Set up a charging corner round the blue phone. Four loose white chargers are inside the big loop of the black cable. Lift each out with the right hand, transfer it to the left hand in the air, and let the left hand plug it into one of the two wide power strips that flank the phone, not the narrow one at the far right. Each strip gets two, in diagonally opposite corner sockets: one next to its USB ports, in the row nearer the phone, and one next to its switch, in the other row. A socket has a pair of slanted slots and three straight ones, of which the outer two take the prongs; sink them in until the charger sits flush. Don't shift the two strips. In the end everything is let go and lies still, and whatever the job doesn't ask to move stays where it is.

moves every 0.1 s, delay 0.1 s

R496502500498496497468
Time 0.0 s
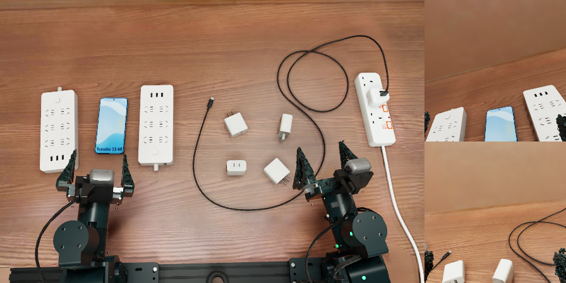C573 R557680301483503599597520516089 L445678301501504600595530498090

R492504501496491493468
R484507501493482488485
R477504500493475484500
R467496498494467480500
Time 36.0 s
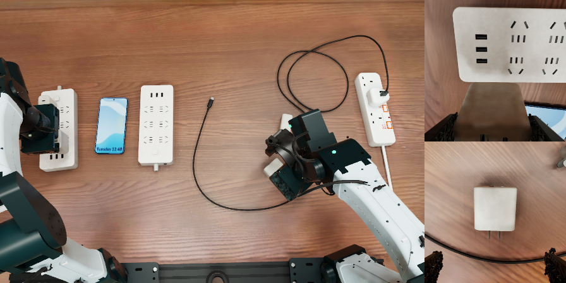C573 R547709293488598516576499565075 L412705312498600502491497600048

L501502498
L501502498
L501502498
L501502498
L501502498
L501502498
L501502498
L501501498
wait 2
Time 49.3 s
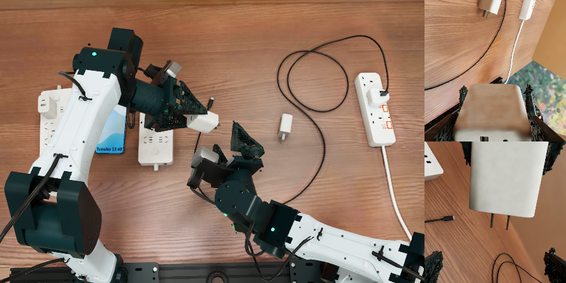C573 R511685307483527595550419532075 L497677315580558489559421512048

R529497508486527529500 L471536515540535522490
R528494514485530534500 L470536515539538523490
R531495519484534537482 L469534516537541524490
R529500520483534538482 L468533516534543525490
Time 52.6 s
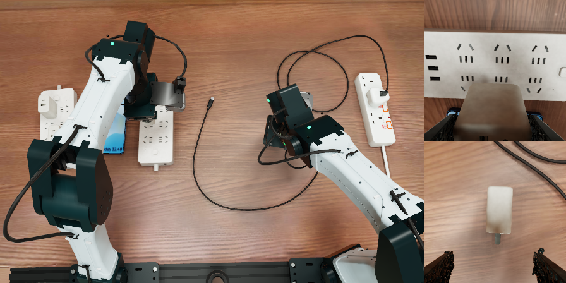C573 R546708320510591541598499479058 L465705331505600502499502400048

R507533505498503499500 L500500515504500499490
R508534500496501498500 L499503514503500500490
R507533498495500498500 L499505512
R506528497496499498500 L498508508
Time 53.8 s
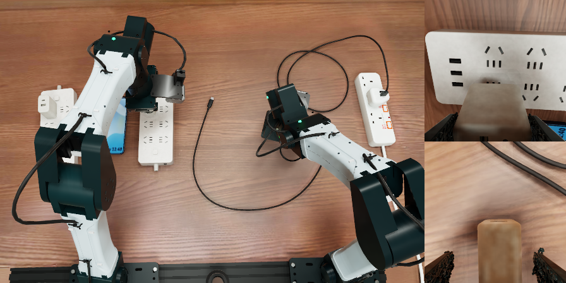C573 R548722327511590541597500474058 L464710338505600505499505400048

R503507491497498498500
R503506493497498498500
R502504495
R501503496
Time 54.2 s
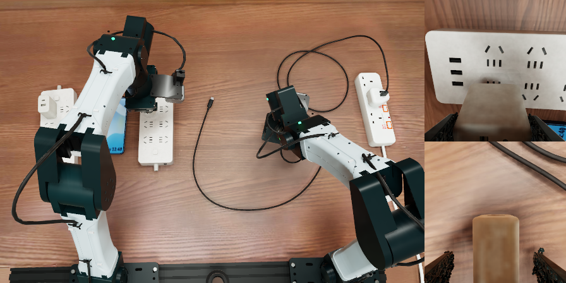C573 R549723326511591540597499475058 L464710338505600505499505400048

R501502497
R501501498
hold
hold
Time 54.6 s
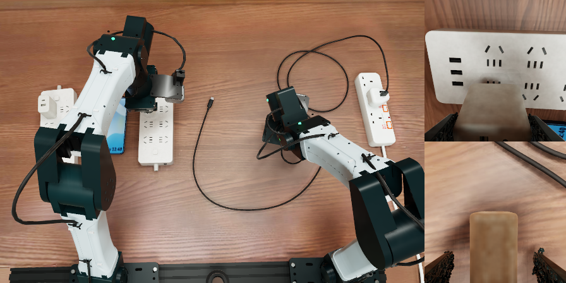C573 R549723325512591539597498476058 L464710338505600505499505400048

hold
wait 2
R500500500500501500460 L500504499498500500490
R500500500500501500460 L500509498497500500490
R500500500501500500464 L500511499
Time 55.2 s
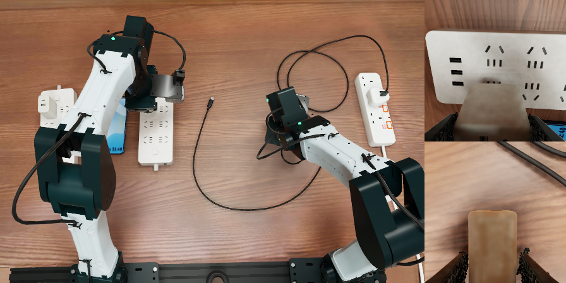C573 R549723325512591539597497476032 L464710339505600505499505400048

R500500500501500500473 L500512498497500501490
R500500500501500500473 L500508499
R500500500500500500473 L500507501499500500490
R500490500 L500507503
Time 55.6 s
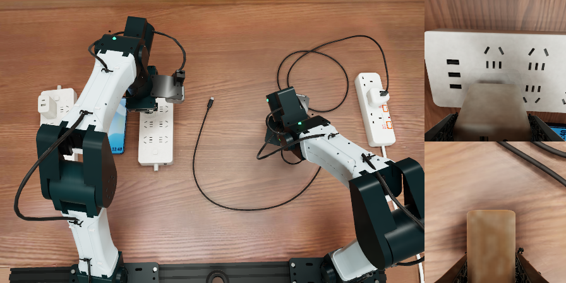C573 R549724325512591539597497476027 L464711339505600504499504400048

R500480500 L500507502
R499464502 L501507503
R497450508504500502490 L501506504500500500490
R494444517508500503490 L500506502500500500490
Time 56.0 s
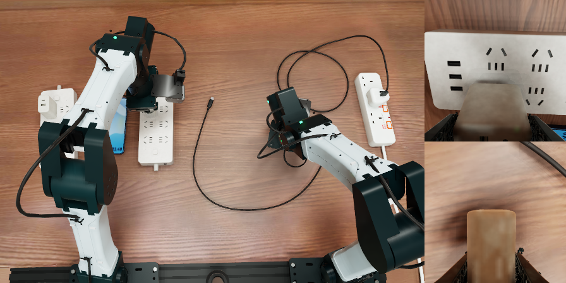C573 R551722320515594531597492477027 L464712339505600503499503400048

R491441523511500504490 L499506501499499500490
R492451520510500504490 L498508499
R494461516509500504490 L498510498497499501490
R495469515509500503490 L499509498
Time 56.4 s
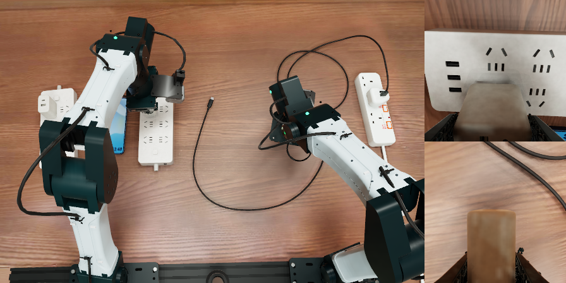C573 R550712321514594532597493477027 L464713339505600502500502400048

R495472514508500503490 L499508498
R494473514508500503490 L499505500
R494473515508500503490 L499503500
R494474515508500503490 L499503500
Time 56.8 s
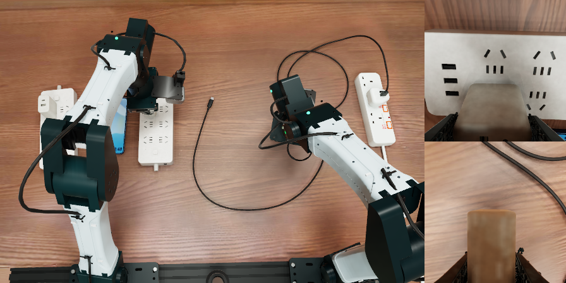C573 R550711321514594532597493477027 L464715339505600501500501400048

R495474514508500503490 L500503500
R496479511507500503490 L499502500
R497487506504500502490
R499496503
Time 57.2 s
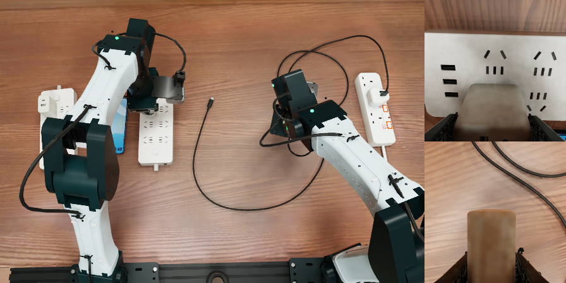C573 R549706324512592538597497476027 L464715339505600501500501400048

hold
hold
hold
R496499499502496499490 L500500500500500500527
R491497498505491499490 L500500500500500500527
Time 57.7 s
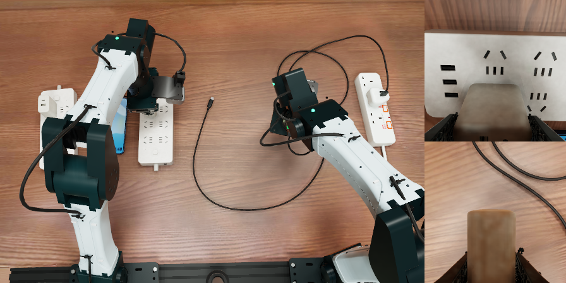C573 R549705325512591539597498476027 L464715339505600501500501400049

R484494495509484498490 L500500500500500500523
R480496489510479496490
R475501482509474494490 L501487501504500499500
R475503482510472492490 L501475503507500499500
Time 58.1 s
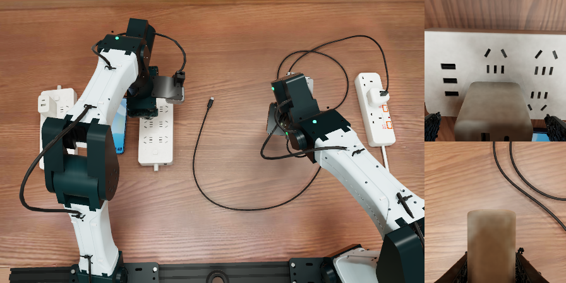C573 R544700326504585552599501490027 L463715339504600501500501400073

R474503481511471491490 L507457497505495492500
R474502482511470491490 L514440493503490486500
R474503481511469491490 L523434489496484478500
R473503482511469491490 L530440486491480472500
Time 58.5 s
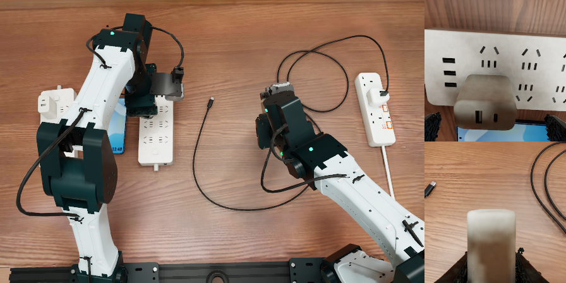C573 R535696324491575565598497517027 L465707337509600498505498400073

R472504480511468491490 L534453481485477469500
R471505480512468491490 L536463478480477467500
R471505480512468491490 L538467478478477467500
R470506480512468491490 L539471479476477466500
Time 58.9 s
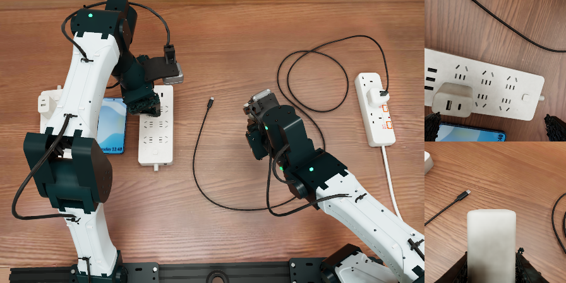C573 R526692321474564573589486543027 L472692330535593487524477406073

R469506479512467491490 L540473479475476466506
R468506478512467491490 L540471479474476466506
R470506478511469491490 L539474476474478468500
R472506479511471492490 L537473474475479469500
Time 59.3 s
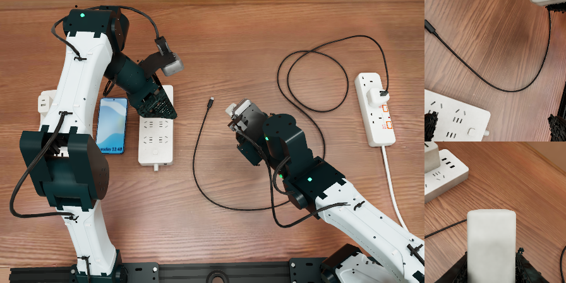C573 R517689319456554572572473564027 L483686324564574478534447422078

R477508481509475493490 L536476478483484476500
R480510481507478494490 L535477483490487481500
R484513482504483495490 L529480486495492487500
R487515484502486496490 L525484485495496491500
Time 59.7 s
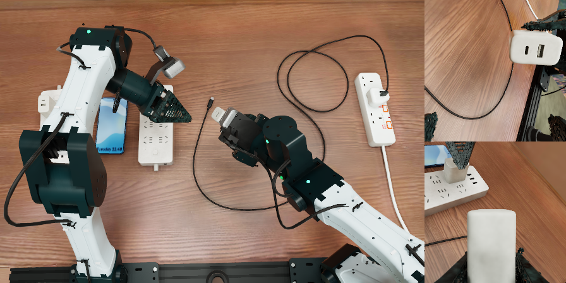C573 R511686317444547568556461574027 L491685320580556478534428440078

R492517486499490497490 L517486488497498493500
R494518487498493497490 L511487489499499494500
R496519489497495497490 L508487490500500495500
R497519490497496497490 L508486490501500496500
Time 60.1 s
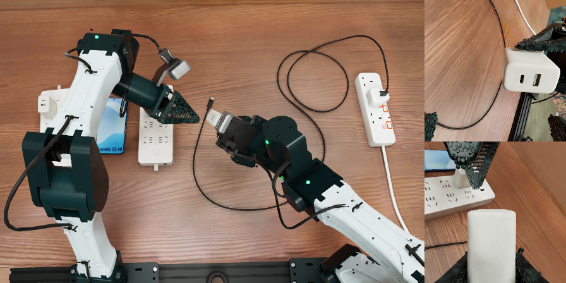C573 R509685316439546565550458576027 L494684319583552478533424444078

R497519490497497498490 L508486491502501496500
R497519490496497498490 L508486491502501496500
R498517491496497498490 L506489492502501496500
R499511495497498498490 L504494495501500497500
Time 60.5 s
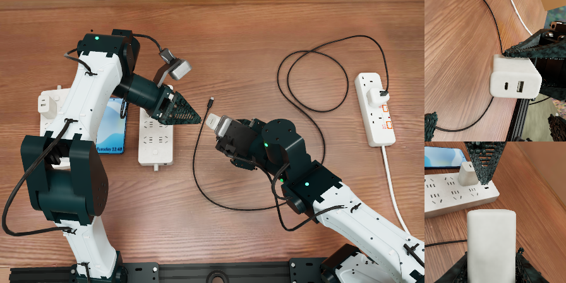C573 R509688314439547563548459577027 L496682317584551479531424443078

R499507497 L502498498
R500504498
R500503499
R501502499
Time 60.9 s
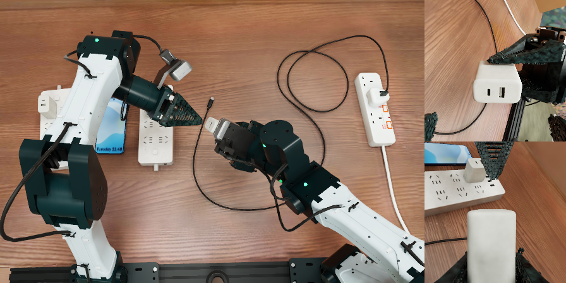C573 R508689313438549562547459579027 L496680316585549479530423443078

hold
hold
hold
hold
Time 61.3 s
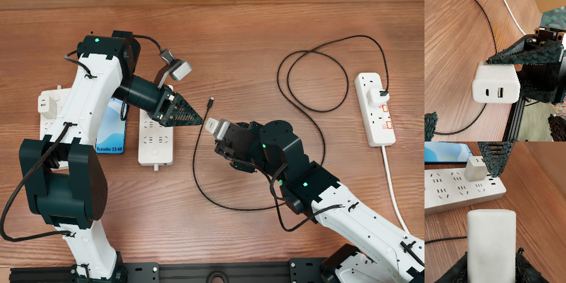C573 R508690313438549562546459579027 L496680316585549479530423443078

L509505498
L518509495
L524511491497500500500
L525510490495499500500
L520508492495498500500
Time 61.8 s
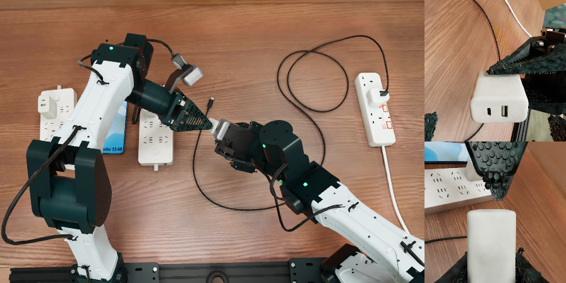C573 R508690313438549561546460579027 L503684315584549479528426439078

L516507493494498501500
L508503495495498501500
L503500498496498500500
L500498500497498500500
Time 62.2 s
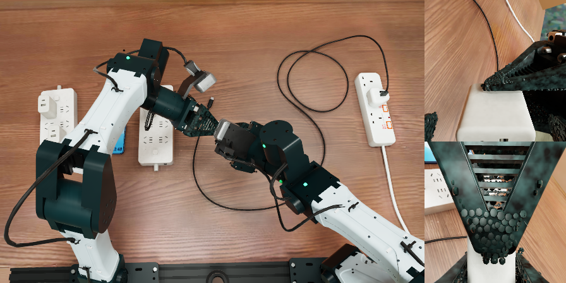C573 R508690313438549561546460579027 L508687313584549477529424442078

L499497500
L499498500
L499498500
L499498500
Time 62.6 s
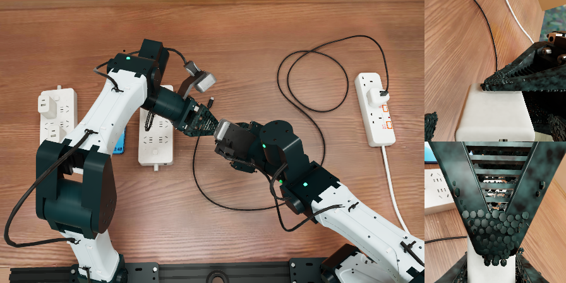C573 R508690313438549561546460579027 L508687313584549477529423443078

hold
hold
hold
hold
L500500500500500500460
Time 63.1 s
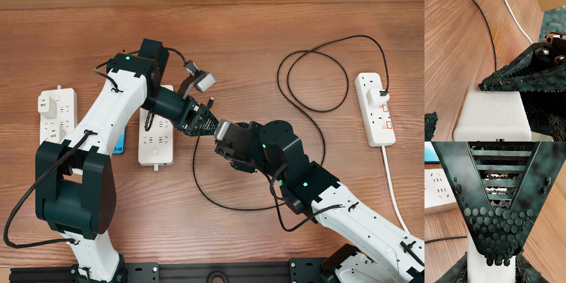C573 R508690313438549561546460579027 L508687313584549478529423443078

L500500500500500500460
L500500500500500500460
L500500500500500500460
L500500500500500500460
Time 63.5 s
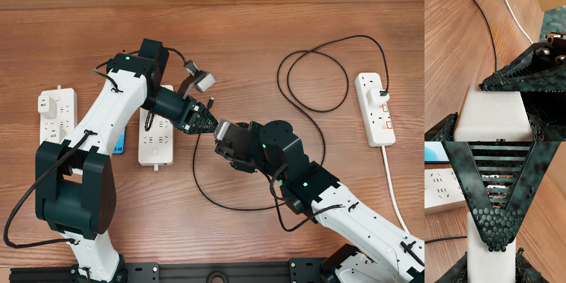C573 R508690313438549561546460579027 L508687313584549478529423443048

L500500500500500500460
R500500500500500500529
R500500500500500501529
R500500500500500500522
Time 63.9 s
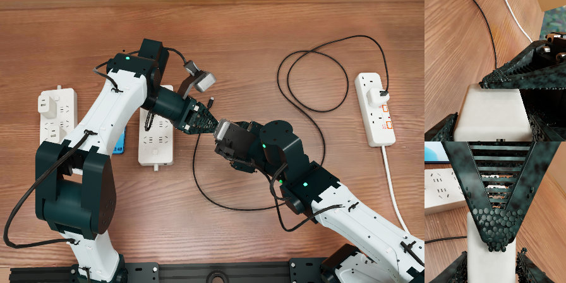C573 R508690313438549561546460579055 L508687313584549478529423443048

hold
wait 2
R503497497 L491495502
R506494494 L483490505
R512490489 L473491506508505505490
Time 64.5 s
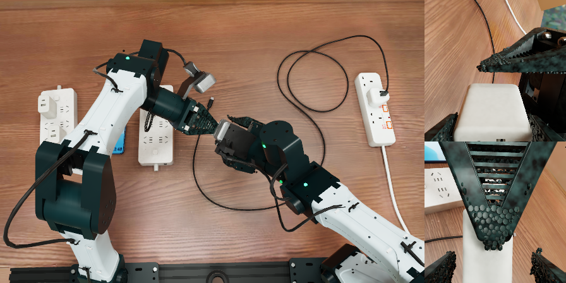C573 R509690312439550561546460579055 L507686312584549476530421446048

R515486487 L465494511517511510490
R519485486 L464507506524518518490
R522485486 L464519503527523523490
R526488488 L465525498527525527490
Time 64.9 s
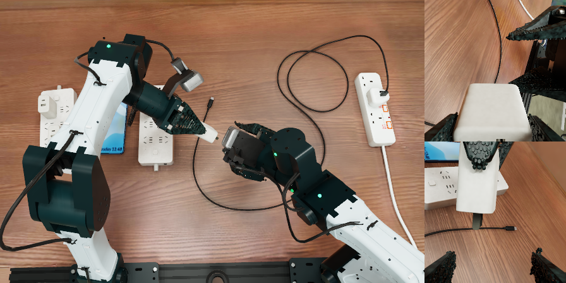C573 R513686307438550561546460579055 L498684311576559474532430436048

R527489489 L464523496528526529490
R528492491 L464520494529527530490
R528494491 L465522490527527531490
R525495492 L465526489524527532490
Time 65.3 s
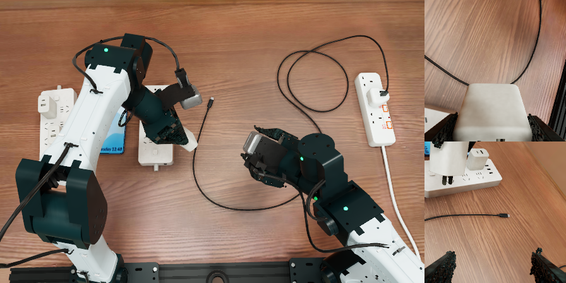C573 R523683304440550562548460578055 L487691309552582478529459414048

R522496492501497501500 L463527491523526533490
R516497493501497501500 L464525495521524531490
R513498493501497501500 L465522498519521530490
R508499494500497501500 L470521505515517524490
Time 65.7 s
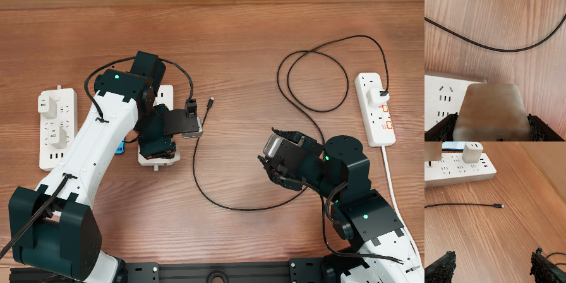C573 R531681302440549563548460578055 L479699305524597491514488402048

R506500496 L474521511511513520490
R503501497 L480517514507509514490
R502500498 L486513512503506510490
R501501499 L490510509501504507490
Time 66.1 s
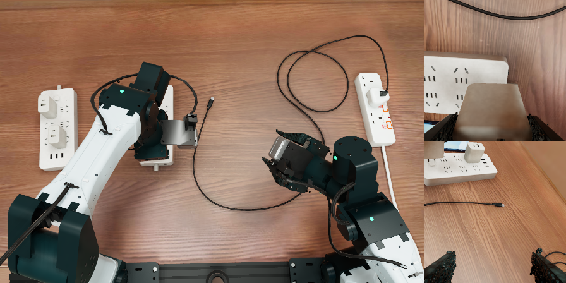C573 R533681301438548562547460579055 L472703308509600502502502400048

L492509506500502506490
L494509505499502505490
R502501500 L494509504499501505490
L495509504499501505490
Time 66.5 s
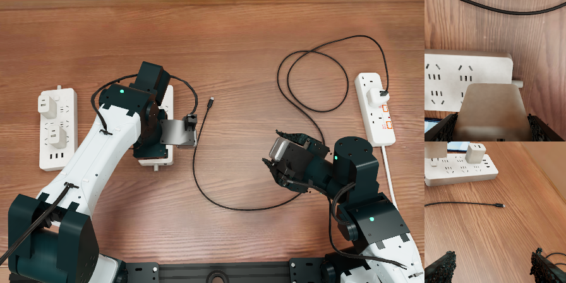C573 R533681301438548562547460579055 L472703308508600503501502400048

L495509504499501505490
L495508503499501504490
L497505503
L498501502
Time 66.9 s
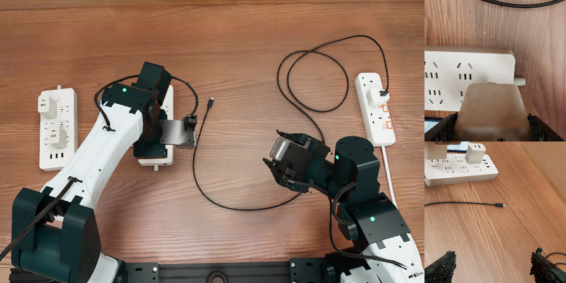C573 R533681301438548561547460579055 L471706309504600501500501400048

hold
hold
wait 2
L502498509502500499490
L504496517504500499490
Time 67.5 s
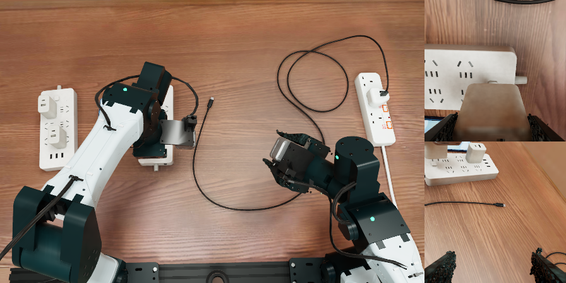C573 R533681301438548561547460579055 L470706309503600501500501400048

L504497523504500499490
L503497525504499499490
L501502520502499500490
L498506515500498500490
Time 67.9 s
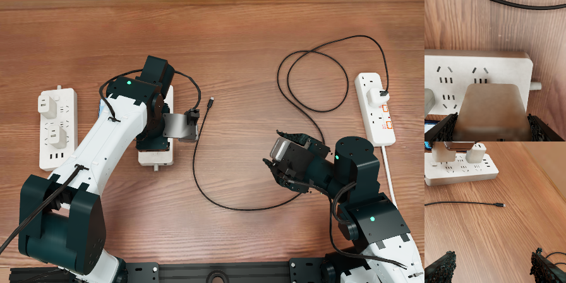C573 R533681301438548561547460579055 L472707314504600503499503400048

L496506510499498500490
L496504508499498500490
L498500507
L499497508
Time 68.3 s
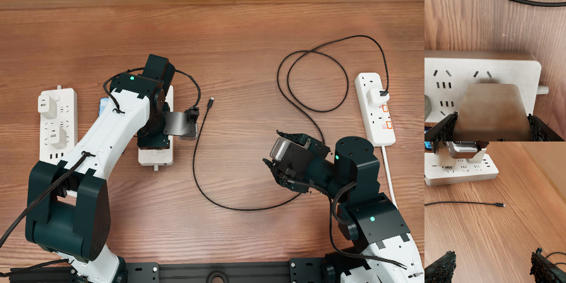C573 R533681301438548561547460579055 L471711315502600499500499400048

L499495507
L499494507
L499494507
L499494507
L499496505
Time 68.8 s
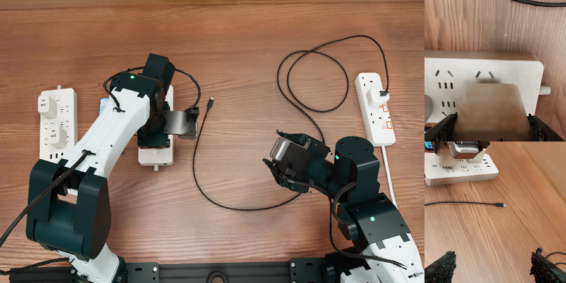C573 R533681301438548561547460579055 L471711316502600500501500400048

L499498502
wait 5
L499504500499500500490
L498508500498499501490
L498510499497500501490
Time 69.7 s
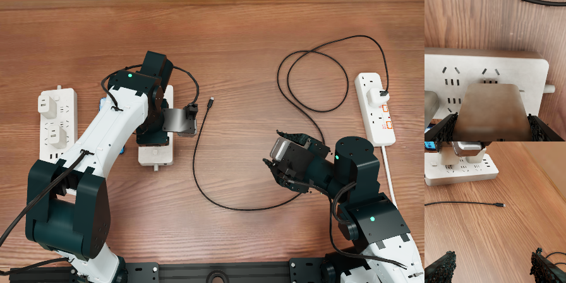C573 R533681301438548561547460579055 L470710317503600501501500400048

L499509499497500501490
L500506501
L500506502
L500506502499500500490
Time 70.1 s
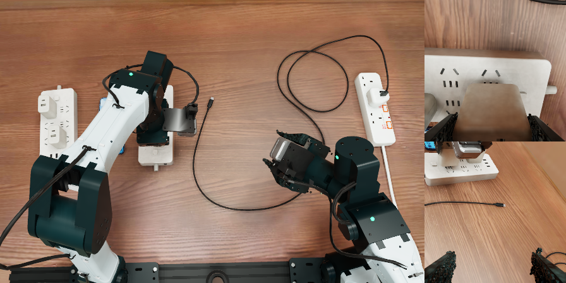C573 R533681301438548561547460579055 L470711317502600499501499400048

L500506503
L501504503501500500490
L502503504
L500504503500500500490
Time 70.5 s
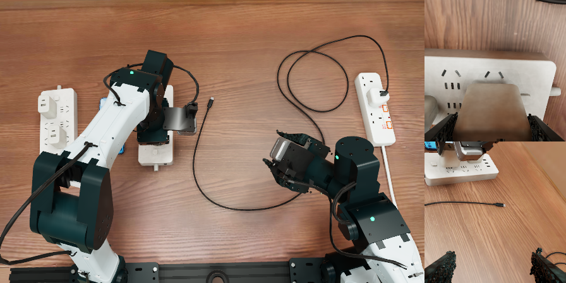C573 R533681301438548561547460579055 L470712318502600499502499400048

L499507501499499500490
L499510500498499501490
L499510499497499501490
L499508499
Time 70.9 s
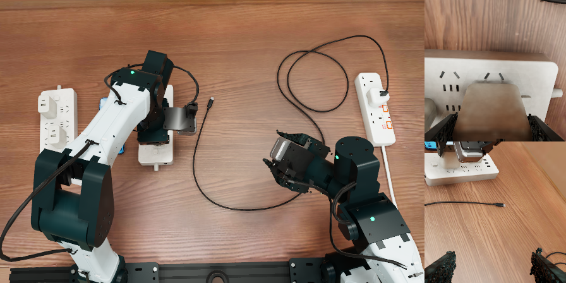C573 R533681301438548561547460579055 L470714318502600497502497400048

L499505499
L499503500
L499503499
L499503499
L499503499
L499503499
L499502499
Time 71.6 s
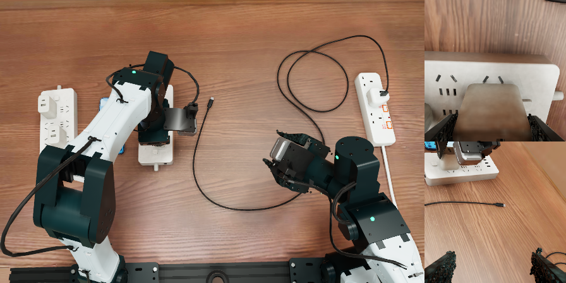C573 R533681301438548561547460579055 L470715318502600496502496400048

hold
hold
hold
L500500500500500500527
L500500500500500500527
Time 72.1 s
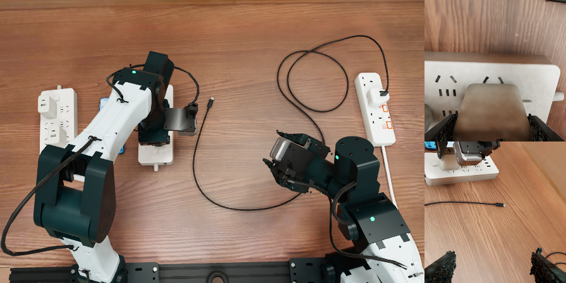C573 R533681301438548561547460579055 L470715318502600496502496400049

L500500500500500500523
hold
L501489501503500499500
L502479503507500498500
L501461503510500497500
L501445503513500497500
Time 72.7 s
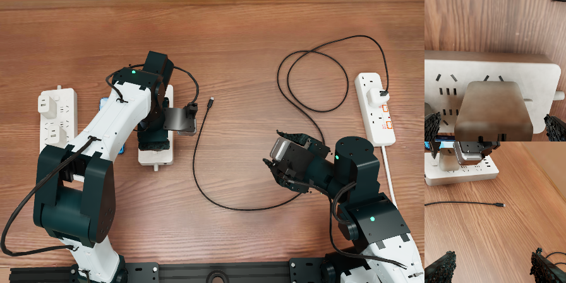C573 R533681301438548561547460579055 L470714319502600497502497400073

L499439497508500498500
L496441492502500499500
L496454490499500500500
L496464491498500500500
